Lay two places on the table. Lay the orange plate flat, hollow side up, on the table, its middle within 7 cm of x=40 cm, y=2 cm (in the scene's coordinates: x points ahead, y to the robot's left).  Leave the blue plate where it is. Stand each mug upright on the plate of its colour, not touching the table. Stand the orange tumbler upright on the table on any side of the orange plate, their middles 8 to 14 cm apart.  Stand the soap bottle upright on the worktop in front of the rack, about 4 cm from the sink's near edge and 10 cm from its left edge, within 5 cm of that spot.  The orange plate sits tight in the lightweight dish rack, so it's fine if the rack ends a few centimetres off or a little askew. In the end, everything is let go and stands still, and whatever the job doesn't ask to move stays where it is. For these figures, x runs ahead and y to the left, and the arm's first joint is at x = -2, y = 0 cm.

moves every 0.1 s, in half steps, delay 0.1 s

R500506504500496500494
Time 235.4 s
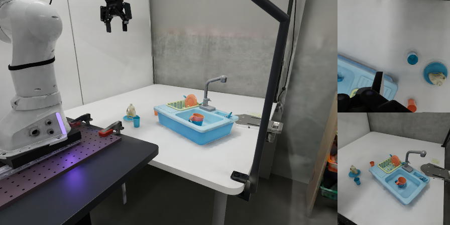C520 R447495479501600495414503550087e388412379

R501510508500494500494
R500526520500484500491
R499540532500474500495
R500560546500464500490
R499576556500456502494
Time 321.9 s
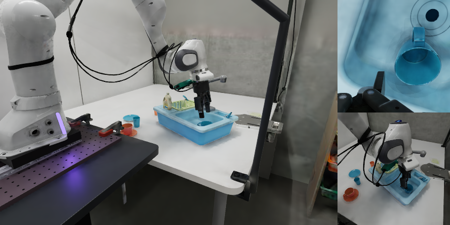C520 R545588475518598489549500587085e452448449

R498496496
R496496498
R496496498
R494496498
R494496498
R494496498
R494496498
R496496498
R496496500
R496496500
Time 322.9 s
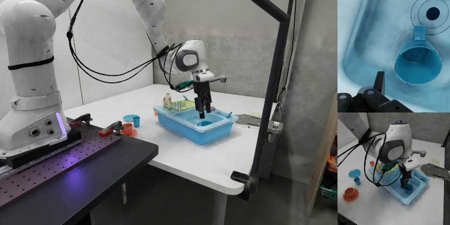C520 R546588475518598489550501587085e453448449

R496496500
R496496500
hold
hold
R496502498
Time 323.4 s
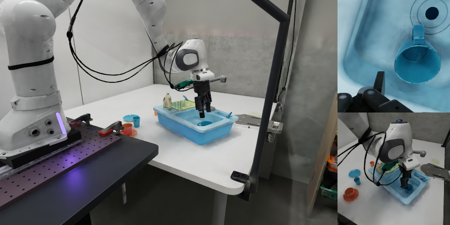C520 R545587475518598489550501587085e452448449

R496502498
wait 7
R504510498
R506520498
R510536495
R514546495
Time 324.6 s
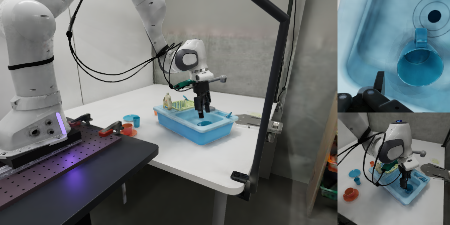C520 R544588474517598489550501587085e453448449

R518552495
R522552498
R524542502
R527538506
R527534508
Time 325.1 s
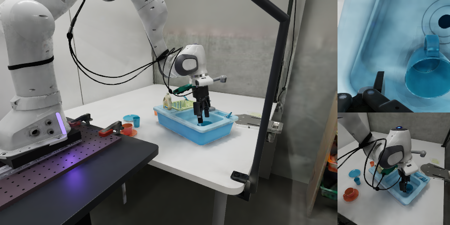C520 R544594472516598489550502586085e455451449

R527534508
R527536506
R527534506
R527532506
R525530506
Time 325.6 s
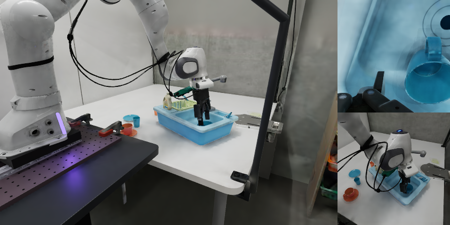C520 R544597472516598488550502586085e456453449

R525526508
R523524508
R523520508
R521520508
R521518508
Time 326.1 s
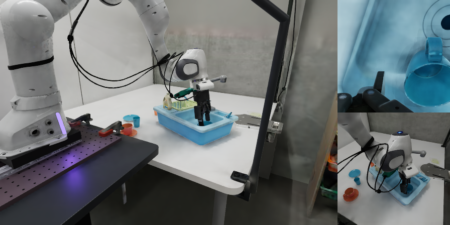C520 R545598472516598488550502587085e457454449

R521518506
R518518505502498496460
R512514503502498498460
R506508504502500500460
R502502504502500500460
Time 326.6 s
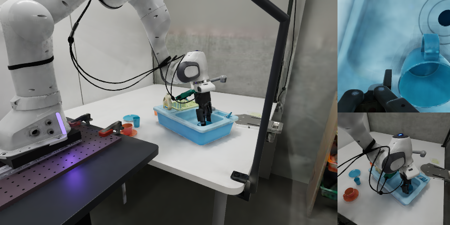C520 R547600473518598489549501587060e458457450

R500496504502500500460
R496498502500500500460
R496498500500500500460
R496498498500500500460
R496498498
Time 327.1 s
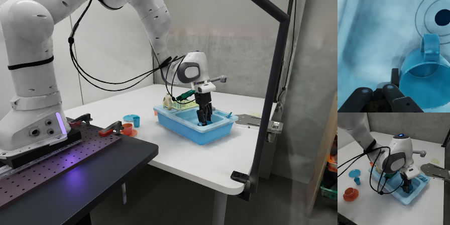C520 R548600473518598490549500587058e458457450

R496498498
R496498498
R496498498
R496498498
R496498498
R496498498
R496498498
R498496498
R498496498
R498496498
R498496498
R498496498
R498496498
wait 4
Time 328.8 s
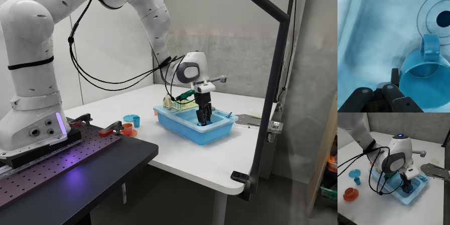C520 R547600473518598490549500587058e458457450

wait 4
R500494500
R500486500
R500460500
R498438500
R490406503
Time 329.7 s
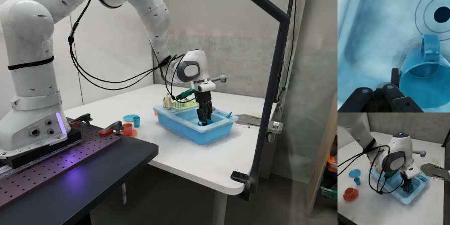C520 R548596473520598490549499587058e456453449

R480384504
R459374513
R439374521
R411388535
R389402545
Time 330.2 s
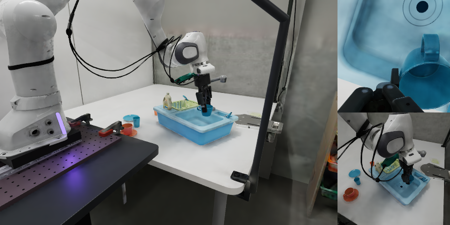C520 R544576478519598492548498588058e447441447

R389422545496504502490
R397436540494504502490
R410446533494506500490
R439458519496506500490
R445458518496506498490
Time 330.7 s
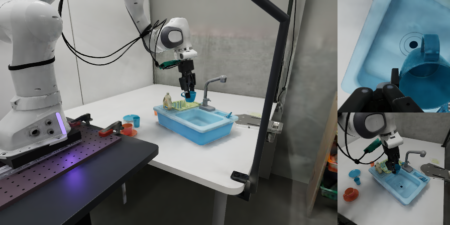C520 R525565488517598492547499588058e434430445

R443456521496506498490
R438450527496506498490
R448456524496506498490
R446452526496506496490
R446452526496506496490
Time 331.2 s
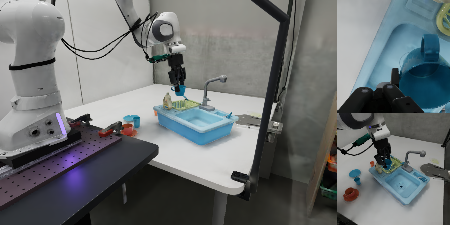C520 R513559494517598492547499588058e427425443

R440448531496506496490
R454454524496504496490
R450458528496504496490
R446464530496506496490
R439468535496506496490
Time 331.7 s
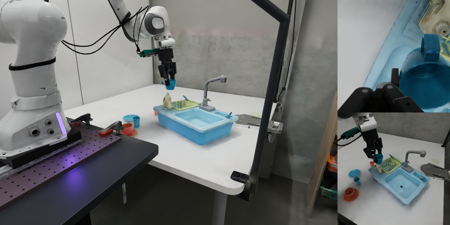C520 R502553501516598492547500588058e421421440

R433480542498506494490
R429490544498506494490
R429498544498506494490
R433512544498506494490
R437520543498506494490
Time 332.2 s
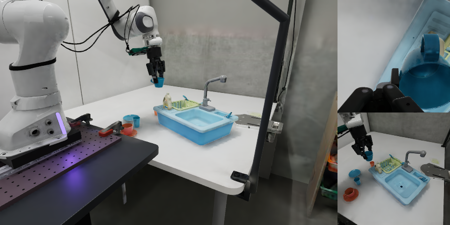C520 R486553509516598491547500588058e417419440

R439528545498506494490
R463524537498506494490
R465530541497506492490
R466536547499506492490
R456542554499506492490
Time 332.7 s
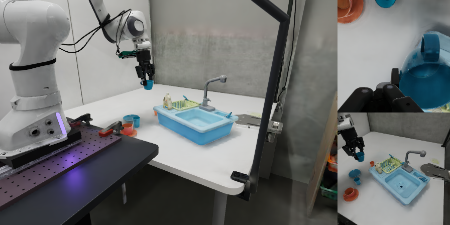C520 R473558514515598490547502588058e413420443

R468536551501504492490
R466538555501504492490
R465540561501506492490
R457544568501506492490
R469538563501506492490
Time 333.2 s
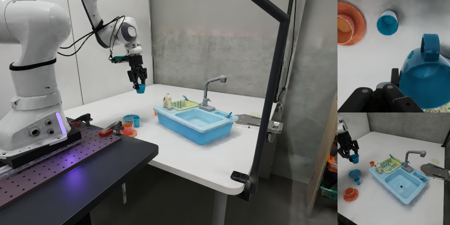C520 R461564520515598489547502588058e411423448

R465542565501506492490
R463546565504506494490
R455552570504506494490
R469544561504506494490
R469554559504506496490
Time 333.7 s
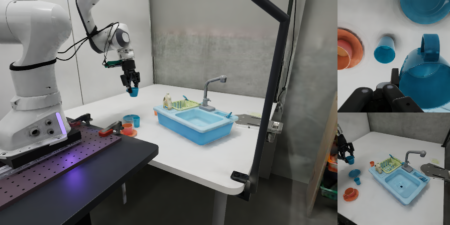C520 R451571526517598489546502589058e407427454

R471566559504508496490
R474568556504508496490
R480584552504508496490
R486596547504508496490
R493592543504506496490
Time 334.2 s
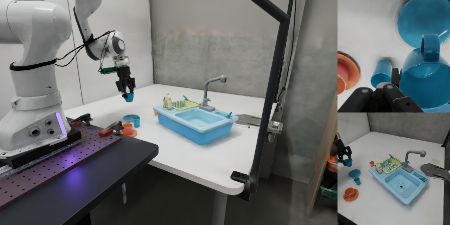C520 R444581531517598489547502589058e405434461

R501596538504506498490
R507592536504506498490
R509586533504508498490
R509568531504508498490
R507560532504508498490
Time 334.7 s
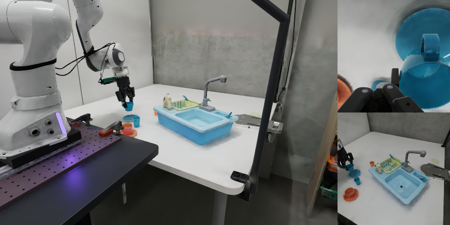C520 R443595532518598488546502589058e404443468

R507554532504508500490
R504550530504508500490
R504546528504506500490
R506544526504506500490
R506536526506508500490
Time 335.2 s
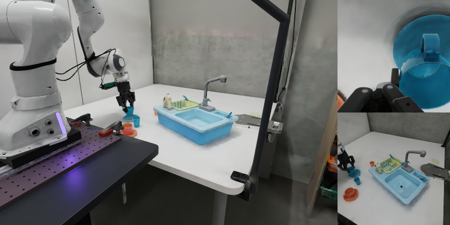C520 R444601532519597488546502589058e404447471

R506534526506508502490
R504534526506508502490
R504534524504508502490
R504532524504506500490
R504530524504506500490
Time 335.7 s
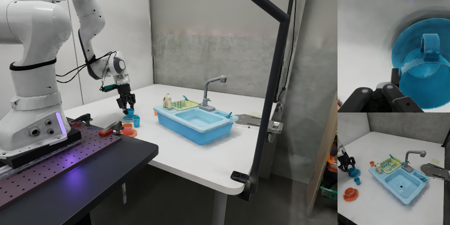C520 R444604532519598488547502588058e405450472

R504526524504506500490
R504522524504506500490
R504520524504506500490
R504518524504508502490
R502518522504508502490
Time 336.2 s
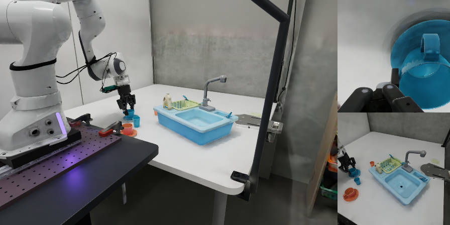C520 R444605533519598489547501588058e405451473

R504518520504506502490
R503514512
R503508508
hold
hold
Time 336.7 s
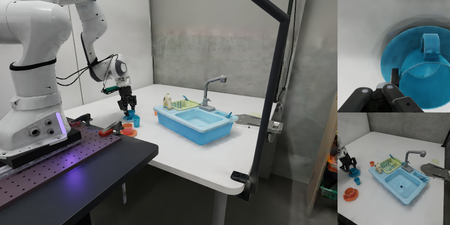C520 R444607536518598490549500587058e407453474

hold
R498500496
R498500496
R498500496
R498500496
R498500496
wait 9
R500498496500500498522
R500496496500500498522
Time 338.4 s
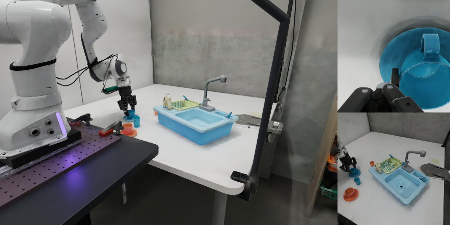C520 R444607536518598490549500587058e407453474

R500496496500500498522
R502494500500500498514
R504490506
R507490509
R507490509
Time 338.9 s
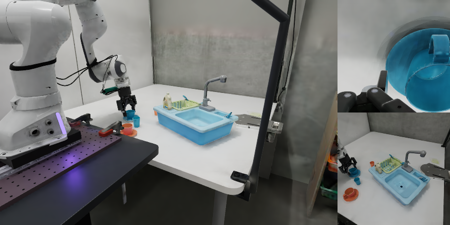C520 R443608534518598489549501587080e406453474

R507490507
R507490507
R504492506
R502494502
R500496500
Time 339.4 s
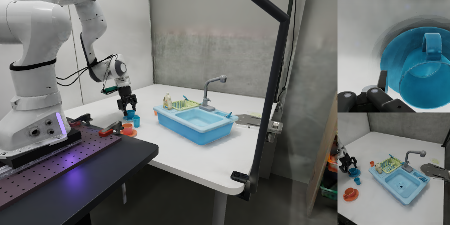C520 R444607536519598490549499587080e406453474

hold
hold
R500500496
R500500496
R500500496
R500500496
R500500496
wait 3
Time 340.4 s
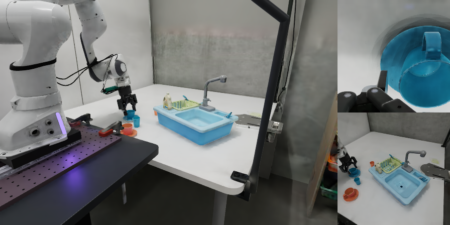C520 R444606535519598490549500587080e406452474

hold
R500492500
R500484500
R500460500
R500440498
R508418501500498502494
R516406503500494504494
R537414511503488508492
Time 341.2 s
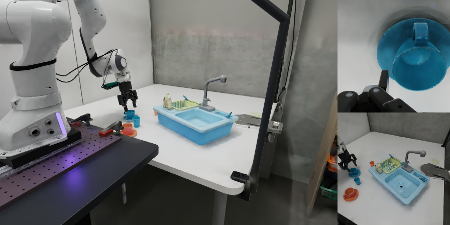C520 R446597538519598490550499587073e407448471

R556430520503482512500
R551456514503484512500
R560482523503482516500
R563498535503478516500
R568508547503476518500
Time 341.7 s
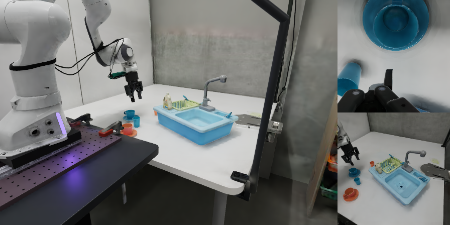C520 R456586540515599493543500590069e414442466

R575514554506476520500
R579522560506476520500
R577528562508476519500
R571536562508478519500
R559542559508480519500
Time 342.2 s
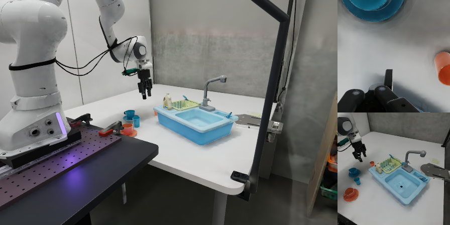C520 R472584547509600496530501595069e425447466

R547544554505482518500
R532542546505486516500
R521544540505488514500
R513544535507490511500
R511544531507492511500
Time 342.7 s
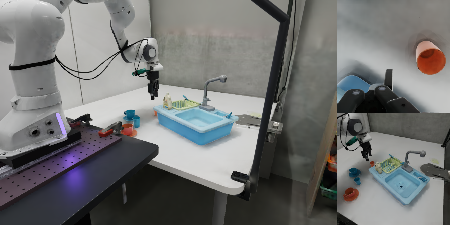C520 R480588552504600497523502597069e432454468

R508542527505494512500
R506538524505494510500
R502538520505496510500
R497538518505496510500
R493540515505496510500
